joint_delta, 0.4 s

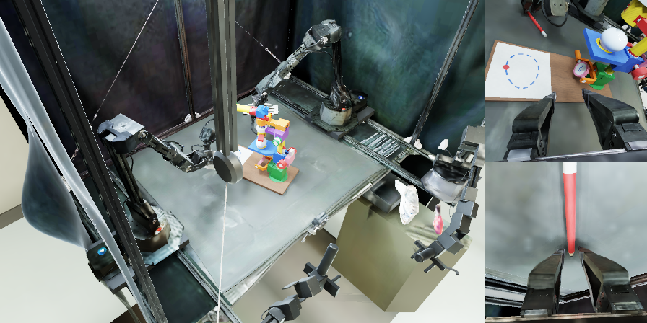R joints -31 14 32 -20 48 -64, 214 -214 16, 19 -17 -97, 67 74 0, 18. L joints 12 -4 61 17 -32 -38, 44 88 102, 2 -88 -47, -87 -25 42, 38. Camera -682 661 1017, 54 -46 -71, -66 -75 0

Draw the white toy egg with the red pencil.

R516463486513561494501 L500500500500500500499
